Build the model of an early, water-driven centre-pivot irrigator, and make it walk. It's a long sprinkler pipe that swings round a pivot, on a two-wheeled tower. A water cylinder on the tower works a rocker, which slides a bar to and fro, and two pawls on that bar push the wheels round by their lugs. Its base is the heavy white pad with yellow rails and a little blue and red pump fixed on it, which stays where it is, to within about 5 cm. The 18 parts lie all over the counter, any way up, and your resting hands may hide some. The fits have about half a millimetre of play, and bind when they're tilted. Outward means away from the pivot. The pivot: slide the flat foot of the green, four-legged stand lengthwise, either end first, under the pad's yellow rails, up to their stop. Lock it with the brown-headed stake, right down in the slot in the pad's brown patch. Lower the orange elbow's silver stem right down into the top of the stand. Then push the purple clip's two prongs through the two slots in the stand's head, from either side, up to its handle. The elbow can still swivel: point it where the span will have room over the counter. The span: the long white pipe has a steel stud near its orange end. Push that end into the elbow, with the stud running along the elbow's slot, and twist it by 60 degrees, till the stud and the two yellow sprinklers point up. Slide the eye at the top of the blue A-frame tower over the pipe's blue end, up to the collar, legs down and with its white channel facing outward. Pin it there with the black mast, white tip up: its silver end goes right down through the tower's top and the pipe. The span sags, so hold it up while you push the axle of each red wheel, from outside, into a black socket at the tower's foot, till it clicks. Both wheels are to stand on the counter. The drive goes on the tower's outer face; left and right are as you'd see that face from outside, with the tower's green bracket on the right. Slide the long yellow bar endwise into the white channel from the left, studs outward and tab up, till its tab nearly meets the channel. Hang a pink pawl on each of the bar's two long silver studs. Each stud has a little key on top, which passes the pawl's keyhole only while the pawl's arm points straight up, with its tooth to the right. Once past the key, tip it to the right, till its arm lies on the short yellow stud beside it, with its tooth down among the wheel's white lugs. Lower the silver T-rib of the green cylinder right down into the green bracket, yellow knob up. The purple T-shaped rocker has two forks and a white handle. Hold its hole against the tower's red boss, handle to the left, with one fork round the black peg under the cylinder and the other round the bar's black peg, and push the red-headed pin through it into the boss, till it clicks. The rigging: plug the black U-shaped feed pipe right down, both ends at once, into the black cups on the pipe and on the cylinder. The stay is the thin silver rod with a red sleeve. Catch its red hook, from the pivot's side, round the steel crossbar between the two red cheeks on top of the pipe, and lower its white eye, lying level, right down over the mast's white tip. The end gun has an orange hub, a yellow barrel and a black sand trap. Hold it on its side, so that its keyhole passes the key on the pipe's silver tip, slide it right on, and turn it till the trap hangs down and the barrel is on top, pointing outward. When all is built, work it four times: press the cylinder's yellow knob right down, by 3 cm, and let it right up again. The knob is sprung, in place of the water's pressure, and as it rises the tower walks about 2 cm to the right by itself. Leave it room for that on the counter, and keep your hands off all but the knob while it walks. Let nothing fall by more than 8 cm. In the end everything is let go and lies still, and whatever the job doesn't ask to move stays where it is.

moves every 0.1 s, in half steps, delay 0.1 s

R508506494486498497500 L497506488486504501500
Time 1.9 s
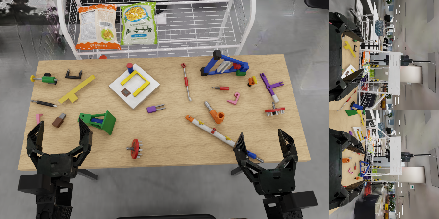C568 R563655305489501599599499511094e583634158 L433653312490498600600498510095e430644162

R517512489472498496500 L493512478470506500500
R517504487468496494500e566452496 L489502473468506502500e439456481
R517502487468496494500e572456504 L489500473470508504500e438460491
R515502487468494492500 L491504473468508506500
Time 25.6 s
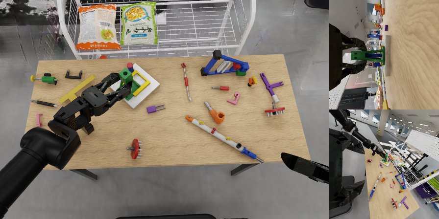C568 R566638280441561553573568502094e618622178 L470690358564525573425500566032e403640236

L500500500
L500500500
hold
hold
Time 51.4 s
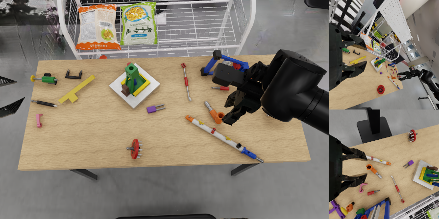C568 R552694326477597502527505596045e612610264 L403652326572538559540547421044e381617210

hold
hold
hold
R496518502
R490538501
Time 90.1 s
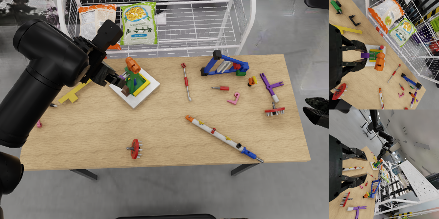C568 R592650316416521550553549569048e637583216 L464682352525592530576501435022e417621267

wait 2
L504500504
L506500506
L508500506
L500500500
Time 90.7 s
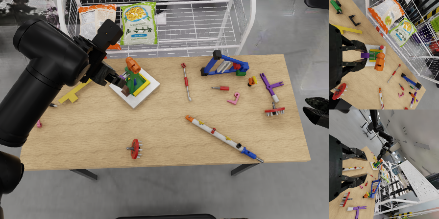C568 R592650316416521550553549569048e637583216 L464682352525592530576501435022e417621268

L500500500
hold
hold
hold
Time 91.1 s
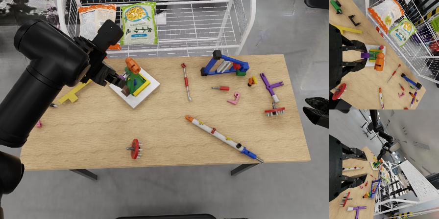C568 R592650316416521550553549569048e637583216 L464682352525592530576501435022e417621267

L500500500
L498500498
L496500496
L494500496
L496500496
L500500500
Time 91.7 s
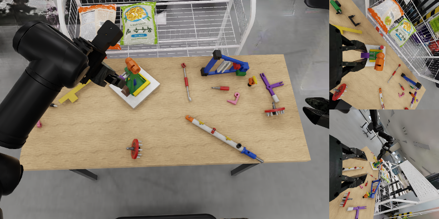C568 R592650316416521550553549569048e637583216 L464682352525592531576501434022e416621267

hold
hold
hold
hold
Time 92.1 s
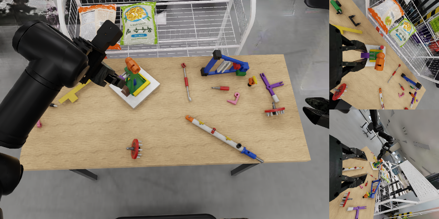C568 R592650316416521550553549569048e637583216 L464682352525592531576501435022e417621267

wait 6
L502502500498502500490
L504506502496504502490
L506506506
L508506504
L500500500
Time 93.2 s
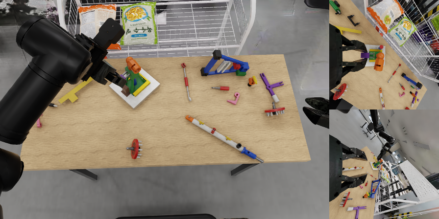C568 R592650316416521550553549569048e637583216 L465682353525592529575500434022e417619269

L500500500
hold
hold
hold
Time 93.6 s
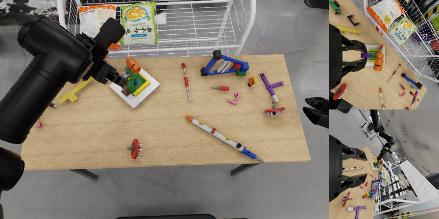C568 R592650316416521550553549569048e637584216 L465682353525593528575500433022e418619269

L502500502
L504500504
L506500506
L500500500
L500500500
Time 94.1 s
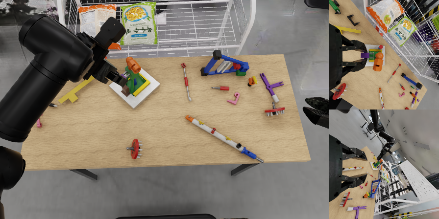C568 R592650316416521550553549569048e637584216 L465682353525593528575500434022e418618270

hold
hold
hold
L498500498
L494500496
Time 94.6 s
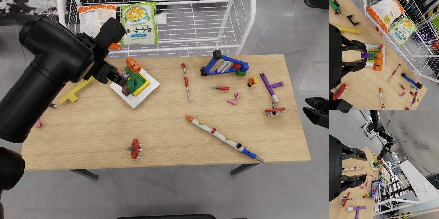C568 R592650316416521550553549569048e637584216 L465682353525593528575500433022e418619269

L492500494
L492500492
L500500500
L500500500
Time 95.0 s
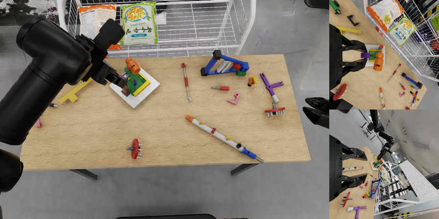C568 R592650316416521550553549569048e637584216 L465682352525592529574501433021e417619268

hold
hold
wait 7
L502502502504500500490
L504504504508500500490
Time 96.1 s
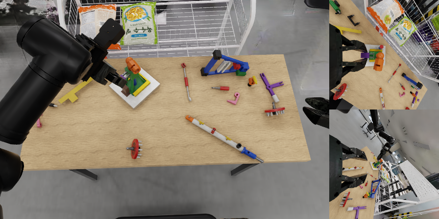C568 R592650316416521550553549569048e637584216 L465682352525592529575501433021e417619269

L506502504
L506502504
L508502508
L509502511e503484510
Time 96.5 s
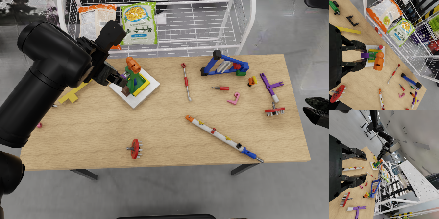C568 R592650316416521550553549569048e637584216 L465682353525592532575503434021e417621268

L511502511e503480512
L507500510
L506500508
L508500506
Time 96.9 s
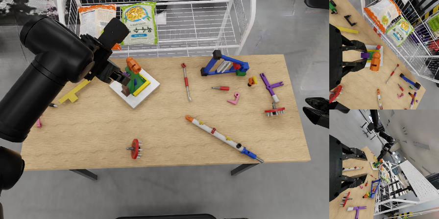C568 R592650316416521550553549569048e637584216 L467682355525592532575503434021e418618269

L506500506
L504500504
Le496488504
Le496488504
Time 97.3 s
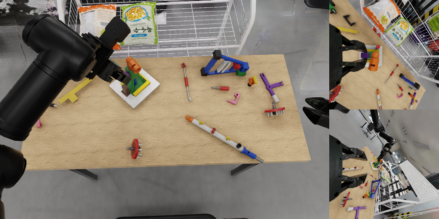C568 R592650316416521550553549569048e637584216 L468682356525592532575503434021e419618270

hold
hold
hold
R500502498e500500498
R502506494500500498500e500498496
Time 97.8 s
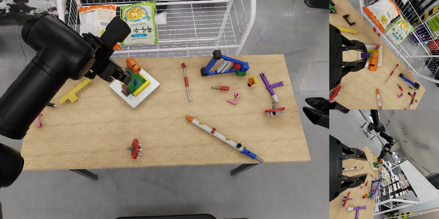C568 R592650316416521550553549569048e637583216 L468682356525592532575503433021e419616271

R505510488500498494500e500498492
R507514482499498488500e501496486
R509518478499498486500e501494480
R512522473499498486500e499496476
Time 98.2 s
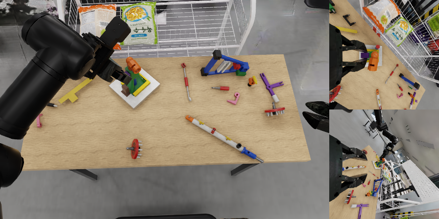C568 R593653313417527549556546569048e637583214 L468682356525592532575503433021e418616271

R514530469497498484500e500500472
R516532467497498482500e500502468
R514534465499498482500e498506464
R514540463499498482500e498512460
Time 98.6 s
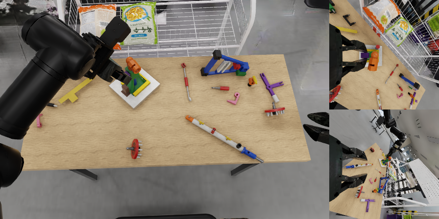C568 R596659308420537547559540570048e637583209 L468682356525592532575503433021e418616271

R510546463499500482500e496518460
R504546466501500482500e494524458
R496548468503498486500e494534460
R485550473503498488500e492542463
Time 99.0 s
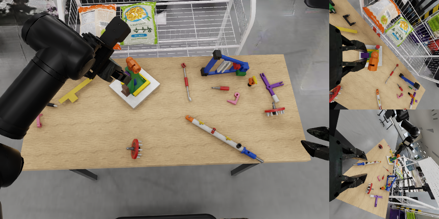C568 R598670299426549546564530571048e636588200 L468682356525592532575503433021e418616271

R477554479505498488500e490546467
R465548486507496490500e489552473
R454546493506494492500e487558479
R444542503508494492500e485562485
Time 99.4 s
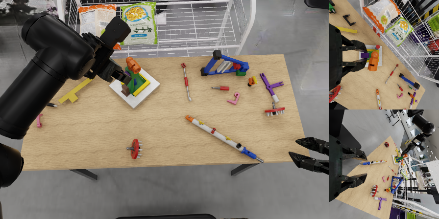C568 R594682294430555546565522573048e634597194 L468682356525592532575503433021e418616271

R435536510510492495500e484562493
R429530516512490497500e484560501
R427524522512492495500e484558505
R425518524512492497500e483554509
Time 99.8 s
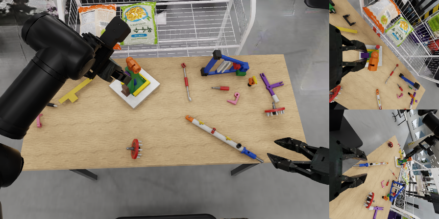C568 R583689296430555546562514578048e631608193 L468682356525592532575503433021e418616271

R424508526514490499500e483550515
R432504526512490497500e485544517
R441500525510492497500e487536517
R451496521510494499500e489530515
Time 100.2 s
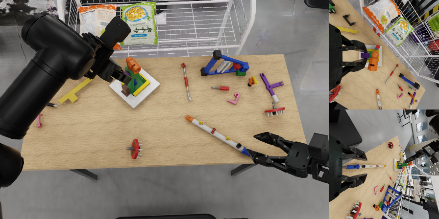C568 R567692302429553546556504583048e627619195 L468682356525592532575503433021e418616271

R463498514508496500500e491522512
R477498509e496514508
R490498505e498506504
R496500502
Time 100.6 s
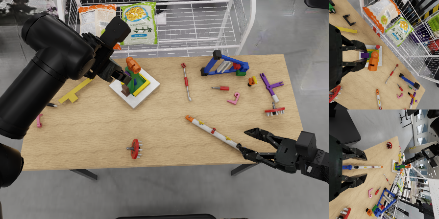C568 R561692304428551547554500584048e626623197 L468682356525592532575503433021e418616271

hold
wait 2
L500500500500500500524
L500500500500500500524
L500502500500500500520
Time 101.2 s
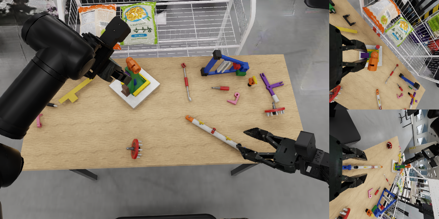C568 R561692304428551547554500584048e626623197 L468682356525592532575503433030e418616271

L500502500500500500508
hold
hold
hold
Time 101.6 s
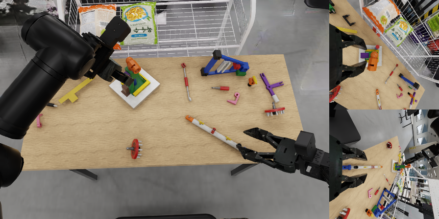C568 R561692304428551547554500584048e626623197 L468682356525591532575503433044e418616271

hold
R506528496500498500486 L496492494
R510558495500498498486 L494480492
R512554493498500500489 L496478494
R487540509 L494464492500500496500
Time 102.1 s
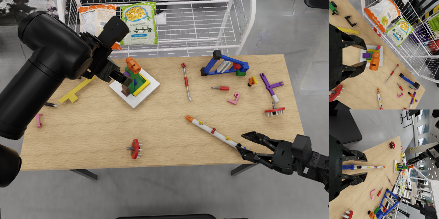C568 R562699303428552546553499585037e624626198 L467680355525592531575503434044e417615270

R464538528 L491450483500502494500e466470494
R473522519 L479438481501504480500e435462476
R496506506 L467438480502506470500
R506502502 L471462484501504480500
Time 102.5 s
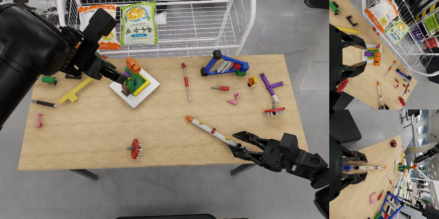C568 R557704306427551546553500585034e621632202 L464670351535588530573494432044e408611267

L471474482501506480500
L459476474498510470500
L451486481499504480500
L457490482501504480500
